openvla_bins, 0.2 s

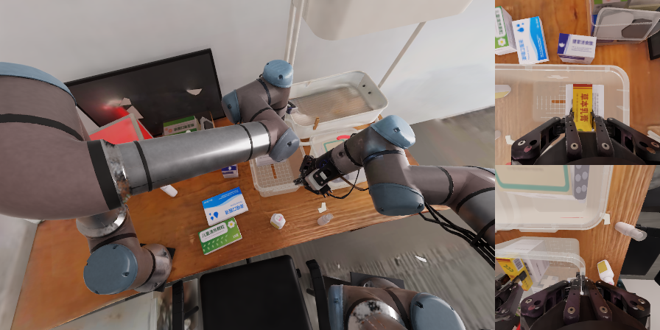R 170 57 633, -44 41 80, 17 91 -37, 4. L 92 -92 747, 5 45 89, -17 -88 45, 34. Camera 755, -6 -45 -89

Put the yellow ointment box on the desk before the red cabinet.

128 128 128 128 128 128 0 123 117 101 127 123 119 0
